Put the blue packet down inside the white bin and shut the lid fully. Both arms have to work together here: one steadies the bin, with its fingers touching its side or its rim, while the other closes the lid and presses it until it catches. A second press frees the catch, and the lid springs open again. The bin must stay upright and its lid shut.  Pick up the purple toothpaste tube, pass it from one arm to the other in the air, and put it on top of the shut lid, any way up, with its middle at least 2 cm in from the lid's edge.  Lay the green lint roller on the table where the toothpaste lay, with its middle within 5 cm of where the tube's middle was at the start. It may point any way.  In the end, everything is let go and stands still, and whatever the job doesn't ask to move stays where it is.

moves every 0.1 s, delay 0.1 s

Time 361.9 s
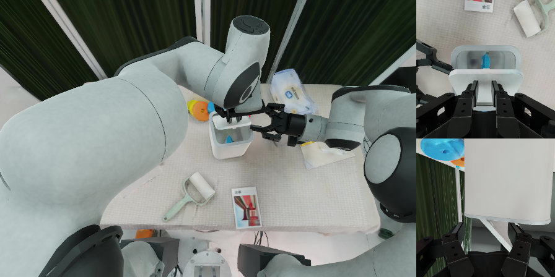C567 R538674347403507523477500403061e580570270 L520664337501600495401500483020e454556251

R500503500 L501523484505500501500
R500503500 L500520489503500501500
R500503500 L500514493
R500503500 L500512496
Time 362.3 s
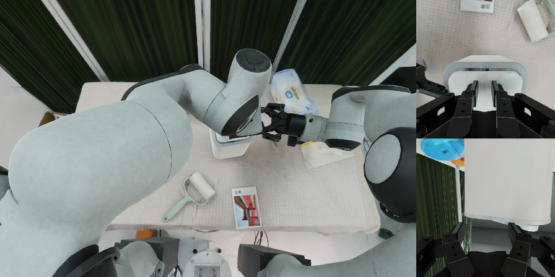C567 R538674347403507523477500403061e580570270 L521672331500600499401500483020e454556249

R500503500 L500507498
R500503500 L500503499
R500503500
R500503500
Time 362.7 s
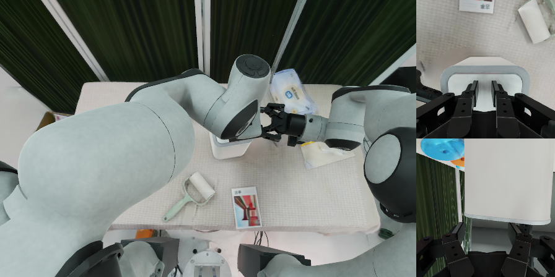C567 R538674347403507523477500403061e580570270 L521674331500600499401500483020e454556250

R500503500
R500503500
R500503500
R500503500
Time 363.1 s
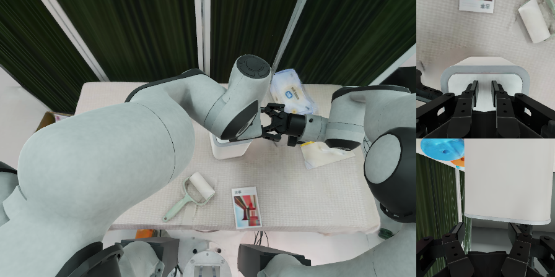C567 R538674347403507523477500403061e580570270 L521674331500600499401500483020e454556249

R500503500
R500503500 L499501500
R500503500 L499502500
R500503500 L499503500
R500503500 L500503500
R500503500 L500503501
